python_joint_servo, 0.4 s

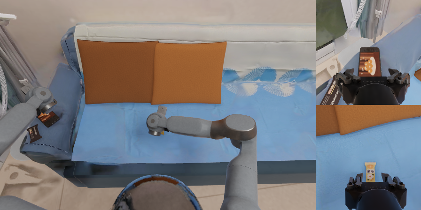R joints 18 71 -77 87 146 4 72, 579 -48 46, 45 -13 -88, -26 -97 1, 54. L joints 130 22 -87 -83 -148 17 -67, 572 595 216, 37 46 -81, 77 -64 -1, 98. Camera 2 4 1020, 61 -2 -79, -1 -100 2
right.servo_j([0.323, 1.235, -1.344, 1.526, 2.545, 0.068, 1.251])
right.gripper.move(0.054)
left.servo_j([2.269, 0.380, -1.525, -1.454, -2.582, 0.290, -1.162])
left.gripper.move(0.098)

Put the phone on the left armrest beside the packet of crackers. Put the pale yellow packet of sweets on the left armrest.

right.servo_j([0.512, 1.041, -1.280, 1.793, 2.570, -0.011, 1.316])
right.gripper.move(0.058)
left.servo_j([2.231, 0.393, -1.550, -1.740, -2.596, 0.181, -1.246])
left.gripper.move(0.096)
